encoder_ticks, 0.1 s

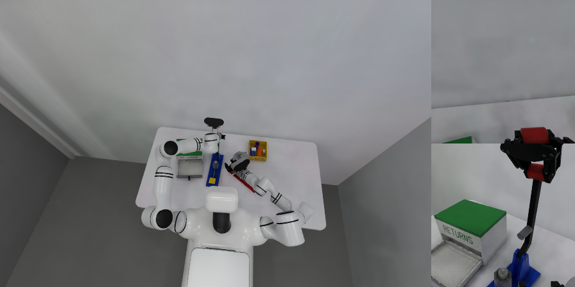R joints 19 103 -128 -106 13 44 27, 417 -32 153, 66 46 -60, 57 -82 0, 35. L joints -101 -81 -10 -69 -77 47 103, 546 39 258, 61 -8 -79, -13 -99 0, 32. Camera -170 18 1379, 51 3 -86, 6 -100 0
2263,3215,594,844,2195,2549,2350,35,895,1129,1930,1262,1178,2588,3217,32

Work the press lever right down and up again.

2263,3215,594,844,2195,2549,2350,36,891,1149,1921,1229,1164,2605,3215,27
